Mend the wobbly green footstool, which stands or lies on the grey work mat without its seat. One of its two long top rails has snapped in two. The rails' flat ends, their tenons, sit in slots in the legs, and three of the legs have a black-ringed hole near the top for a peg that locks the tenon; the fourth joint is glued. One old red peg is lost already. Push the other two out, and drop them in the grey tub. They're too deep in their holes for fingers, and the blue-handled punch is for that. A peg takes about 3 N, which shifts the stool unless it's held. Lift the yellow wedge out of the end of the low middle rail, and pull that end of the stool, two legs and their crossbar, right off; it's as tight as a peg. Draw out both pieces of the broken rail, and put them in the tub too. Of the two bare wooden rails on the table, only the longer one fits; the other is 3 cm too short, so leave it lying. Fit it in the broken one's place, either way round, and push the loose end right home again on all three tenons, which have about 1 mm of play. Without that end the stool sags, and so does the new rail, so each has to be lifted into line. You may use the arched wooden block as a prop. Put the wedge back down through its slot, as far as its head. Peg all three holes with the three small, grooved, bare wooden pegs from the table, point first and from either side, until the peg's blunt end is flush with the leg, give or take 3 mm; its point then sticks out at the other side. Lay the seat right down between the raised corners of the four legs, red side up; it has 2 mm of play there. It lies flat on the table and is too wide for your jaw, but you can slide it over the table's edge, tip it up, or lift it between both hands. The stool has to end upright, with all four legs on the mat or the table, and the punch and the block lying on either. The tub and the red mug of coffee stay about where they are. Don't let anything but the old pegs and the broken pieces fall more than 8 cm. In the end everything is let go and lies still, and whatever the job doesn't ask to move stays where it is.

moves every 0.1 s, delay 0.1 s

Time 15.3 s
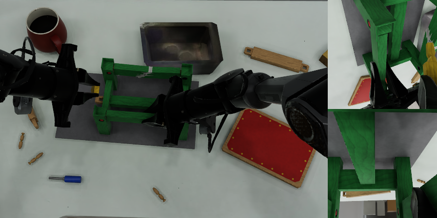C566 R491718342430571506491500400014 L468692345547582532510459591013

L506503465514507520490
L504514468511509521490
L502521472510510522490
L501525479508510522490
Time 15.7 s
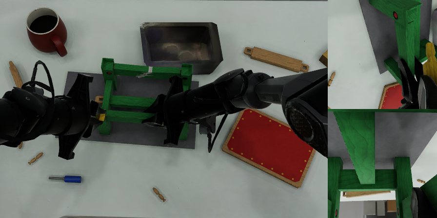C566 R491718342430571506491500400014 L471693331534586539528451583013

L501527483507511522490
L500530486506511522490
L499532488505511523490
L498531490505511523490
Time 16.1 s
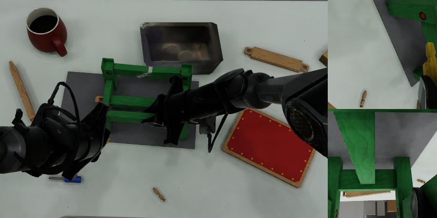C566 R491718342430571506491500400014 L472702324520589541549454574013

L497531492506512523490
L497529494506512523490
L498528496507512522490
L499526498508513522490
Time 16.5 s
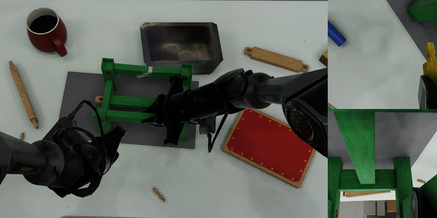C566 R491718342430571506491500400014 L471712320505590543568466565013

L500525500509512521490
L501524501509512521490
L501523502509513521490
L501523502510513521490
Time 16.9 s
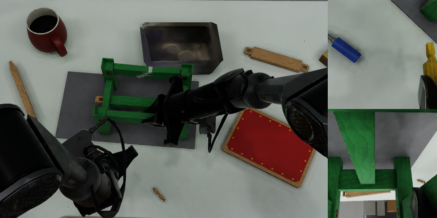C566 R491718342430571506491500400014 L471721318491587549583479552013

L501522502510513521490
L501522503511513520490
L501521503511513518490
L500514504509509513490
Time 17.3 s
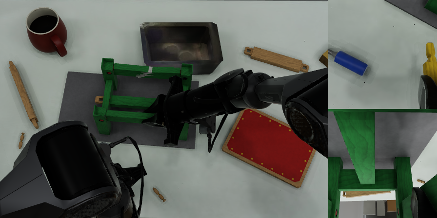C566 R491718342430571506491500400014 L470729317481580557592495539013

L501512505507506508490
L502510505505503504490
L502510505504502503490
L503509504504502502490
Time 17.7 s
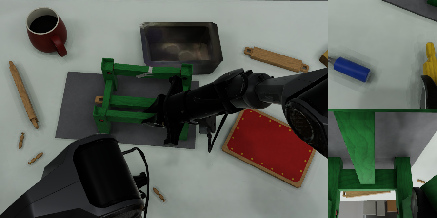C566 R491718342430571506491500400014 L470733317477575562594501533013

L503509504504503501490
L503506504504503501490
L503505505503502501490
L504505505503502500490
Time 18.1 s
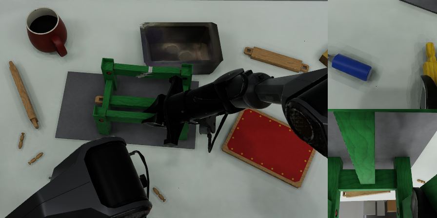C566 R491718342430571506491500400014 L469736317476575562594502533013

L503505505503502500490
L502504505503502501490
L503502505503502501490
L502501505503502501490
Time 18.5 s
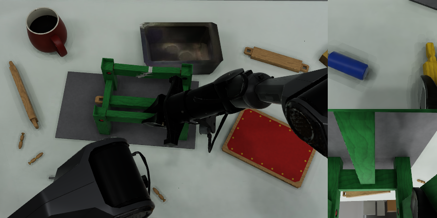C566 R491718342430571506491500400014 L470737317477575562594502533013

L502500505503501501514
L502500505503501501513
L501500505503502501510
L501500504503501501500
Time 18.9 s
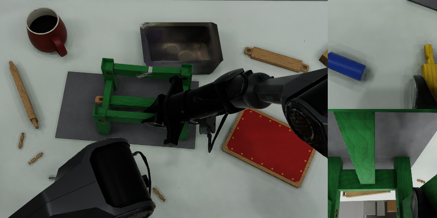C566 R491718342430571506491500400014 L470738317477574563595502533025

L501500502
hold
hold
hold
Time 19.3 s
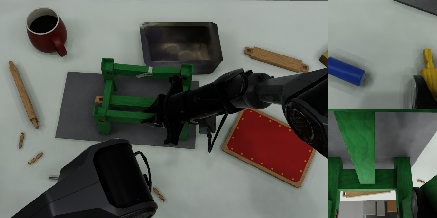C566 R491718342430571506491500400014 L470738318477573565595502532025

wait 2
L501488500
L502476499501500499500
L498475500497496494500
L490481498493491490500
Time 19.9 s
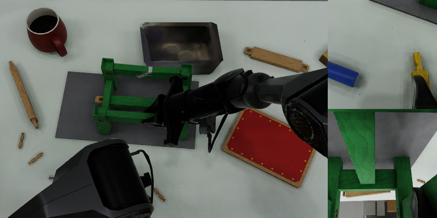C566 R491718342430571506491500400014 L472734319478572566595500531025

L484491497489487486500
L483496497488485484500
L485498496488484483500
L486498496488483484500
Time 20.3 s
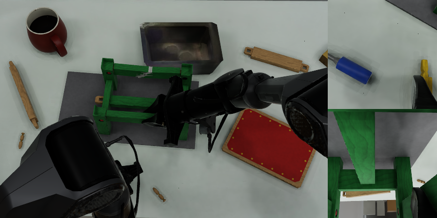C566 R491718342430571506491500400014 L468730319481581556589491544025

L486498495488483484500
L485498495488483484500
L485498495488483485500
L486498495488482485500
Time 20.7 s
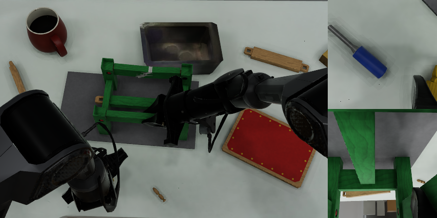C566 R491718342430571506491500400014 L463730319486589542576482562025

L486497494488482486500
L485497494487481486500
L485497493487481486500
L485497493487481487500
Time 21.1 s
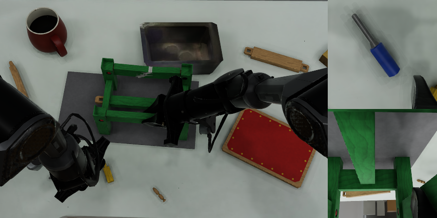C566 R491718342430571506491500400014 L459729319493595529558480579025

L485496493487481488500
L484496493487481488500
L484496493486481488500
L485495494486481488500
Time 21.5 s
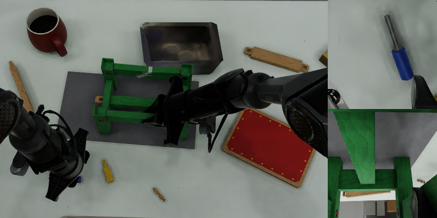C566 R491718342430571506491500400014 L453729317499599516537486592025

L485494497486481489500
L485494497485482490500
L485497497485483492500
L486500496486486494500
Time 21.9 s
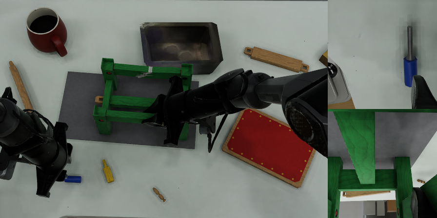C566 R491718342430571506491500400014 L448728317508600502515497599025

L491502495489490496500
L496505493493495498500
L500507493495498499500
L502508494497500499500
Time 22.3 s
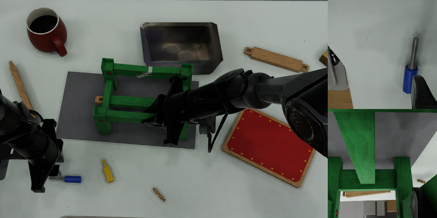C566 R491718342430571506491500400014 L445729317512599495506505600025

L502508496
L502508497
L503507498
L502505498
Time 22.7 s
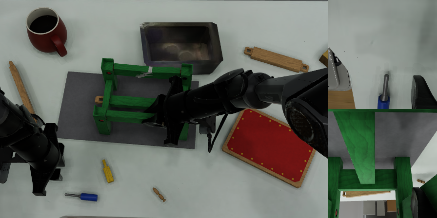C566 R491718342430571506491500400014 L445732316512599493506506600025

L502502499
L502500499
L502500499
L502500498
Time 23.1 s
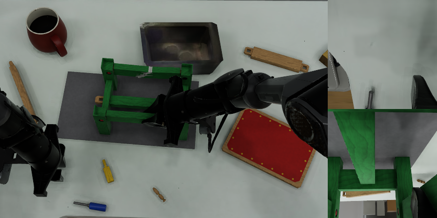C566 R491718342430571506491500400014 L445733316512599493506506600025

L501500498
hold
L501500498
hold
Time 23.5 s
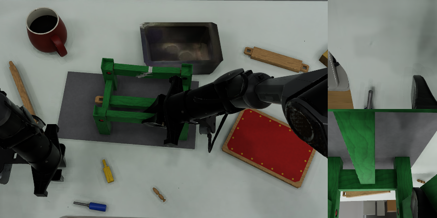C566 R491718342430571506491500400014 L445733316512599493505506600025

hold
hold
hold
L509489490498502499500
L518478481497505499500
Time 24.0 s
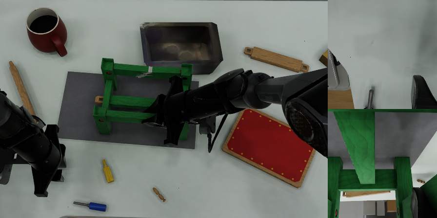C566 R491718342430571506491500400014 L446733316513599493505507600025

L525481475497506500500
L524489472497506500500
L521497475498504500500
L517499481499503500500
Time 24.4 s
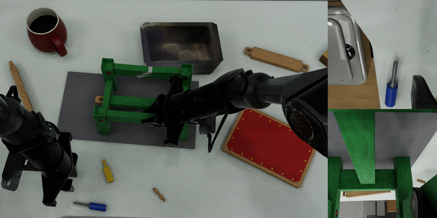C566 R491718342430571506491500400014 L453728308513598488512510599025

L513499488
L509502492501502501500
L506505494
L503507495500501501500
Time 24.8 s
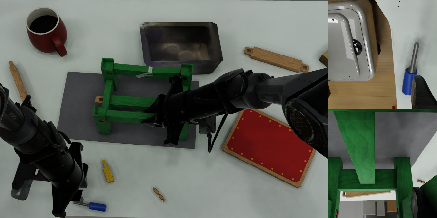C566 R491718342430571506491500400014 L458728304513598487515511598025

L502507494
L502507494500501501500
L502507495
L502507495500502501500
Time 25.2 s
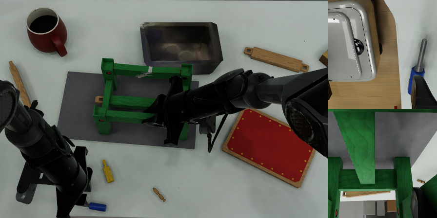C566 R491718342430571506491500400014 L460731302513598486516512598025

L500505496
L498503497
L498501499
L498501500
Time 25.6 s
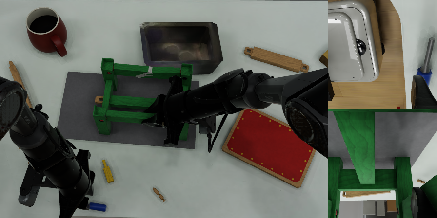C566 R491718342430571506491500400014 L461732301512598485517513598025

L498501500
L498501500
L498501500
L498500499
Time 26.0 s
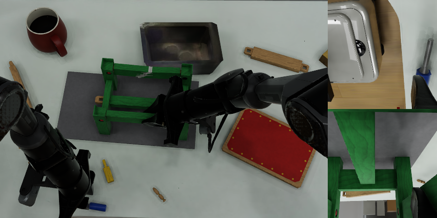C566 R491718342430571506491500400014 L460732301512598485517512598025

L498500499
hold
hold
hold
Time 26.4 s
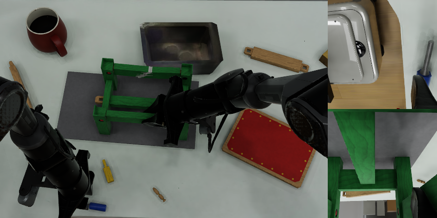C566 R491718342430571506491500400014 L460732301511598486517512598025

L500505498
L501509498
L501508498
L501508499
L502508499
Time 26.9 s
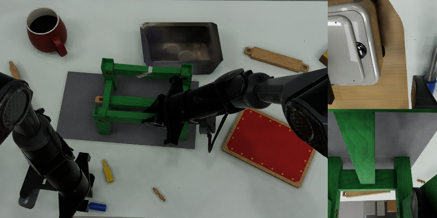C566 R491718342430571506491500400014 L460734300511598485518513598025

L502509499
L502507501
L502507501
L503507502
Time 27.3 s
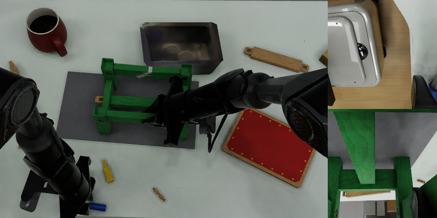C566 R491718342430571506491500400014 L460737299511598484518513598025

L503506503
L503504504
L503502504
L503501505
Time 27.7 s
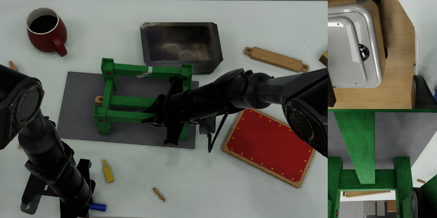C566 R491718342430571506491500400014 L460738298511598484518514597025

L503501505501500500481
L503501505501500500481
L502501504501500500492
L501500502
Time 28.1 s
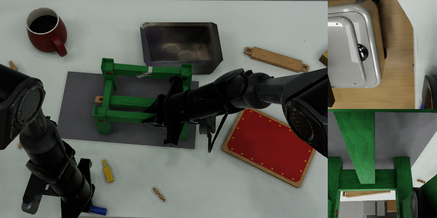C566 R491718342430571506491500400014 L460739299510598484517514598006

hold
hold
hold
hold
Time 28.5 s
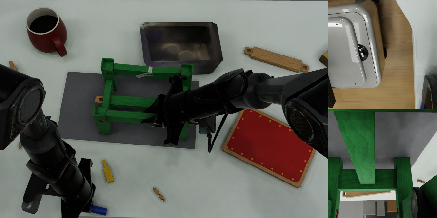C566 R491718342430571506491500400014 L460739299511598484518514597006

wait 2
L498499505501502499500
L495497509502505499500
L493496514503509499500
L491495518504512499500
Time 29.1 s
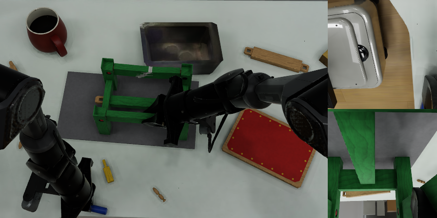C566 R491718342430571506491500400014 L460739300511598485521513597006

L488495520504516498500
L487496521505517498500
L491497515503513498500
L492496513503511499500
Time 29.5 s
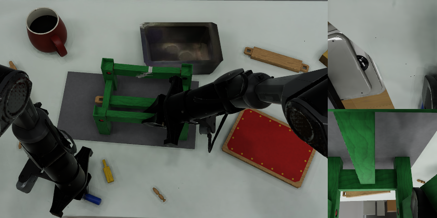C566 R491718342430571506491500400014 L457738306510599488537508592006

L492496512503510499500
L492496511503511498500
L494496509502509498500
L495497508501508498500
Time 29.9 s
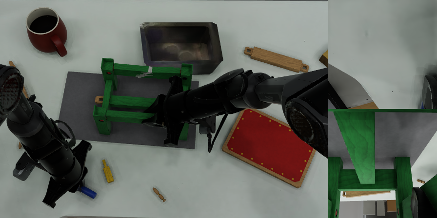C566 R491718342430571506491500400014 L454738310510599490547504588006

L496498507501507499500
L496498506501507499500
L497498502500505499500
L496500501500504499500
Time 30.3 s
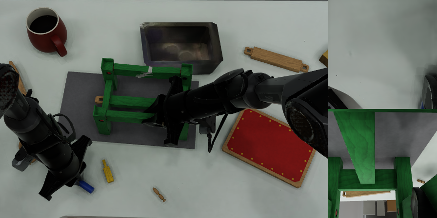C566 R491718342430571506491500400014 L453738314510599492554502584006

L496501501500504499500
L497501500499504499500
L498501499
L498500498499501499521
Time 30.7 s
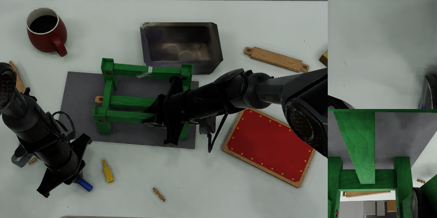C566 R491718342430571506491500400014 L453739315511599492557500582006

L497500497499500500521
L497500497499500500512
L498500497
L498500497
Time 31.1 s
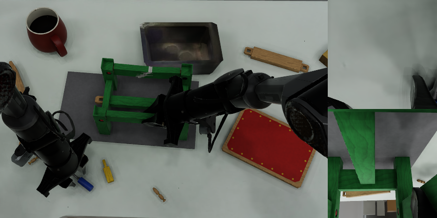C566 R491718342430571506491500400014 L453739315511599492557500582026

L499500497
L499500497
L499500497
L500500497
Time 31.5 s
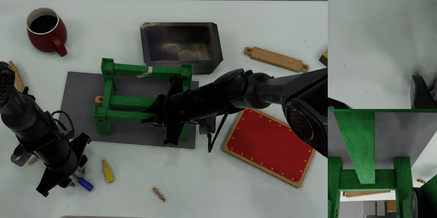C566 R491718342430571506491500400014 L453739315511599492557500582026

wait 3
L503500498499502499500
L506501497499503499500
L506501497
L507501498500503499500
L507500498
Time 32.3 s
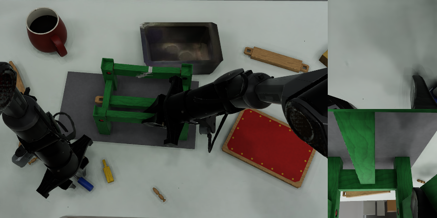C566 R491718342430571506491500400014 L453739314511599491559501581026

L506500499
L504500500
L502500500500501500480
L502500500500501500480
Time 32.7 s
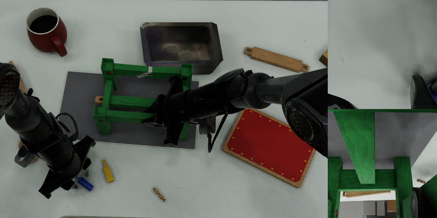C566 R491718342430571506491500400014 L455739314512599491560500580021

L502500500500501499491
L502500500500501499494
L501500500500501500494
L501500500500500500494
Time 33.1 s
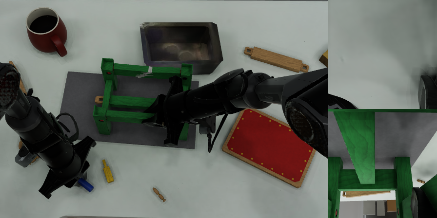C566 R491718342430571506491500400014 L455739314512599491561500579013

hold
hold
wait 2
L500492500
L500483500
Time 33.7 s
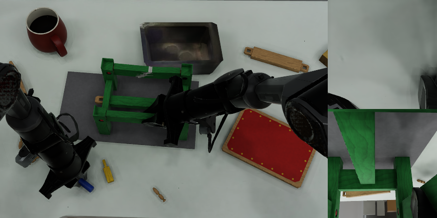C566 R491718342430571506491500400014 L455739314512599490561501580013

L499466502501506498490
L499453504503512496490
L500446509503518494490
L500445512504520494490
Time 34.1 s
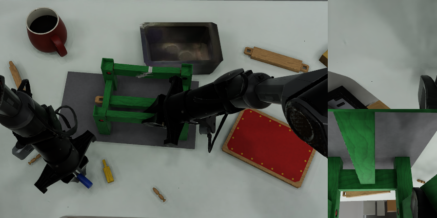C566 R491718342430571506491500400014 L456728314514598490567497574013

L502447519504522494490
L505449528505523493490
L508453537505523493490
L509457541505523493490
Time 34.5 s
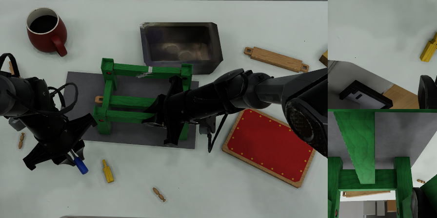C566 R491718342430571506491500400014 L458713320520597488582490556013

L510466543505521493490
L509472543505520494490
L507481535504516495490
L507489535503516496490
